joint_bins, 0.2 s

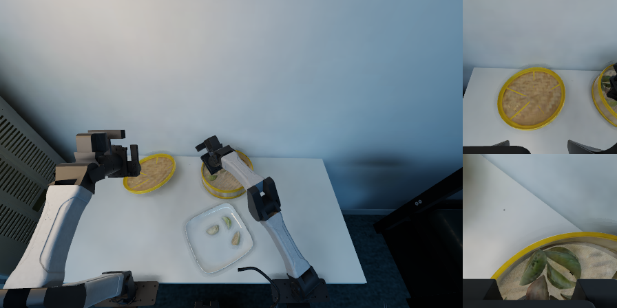R joints 32 153 141 -46 -2 -6, 505 21 40, 43 32 -85, 62 -79 2, 28. L joints 1 75 83 -50 0 0, 337 303 299, 75 1 -67, 2 -100 1, 74. Camera -78 -30 893, 63 -4 -77, -2 -100 3

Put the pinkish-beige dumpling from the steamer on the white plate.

128 129 130 126 129 128 63 128 128 128 128 128 128 254
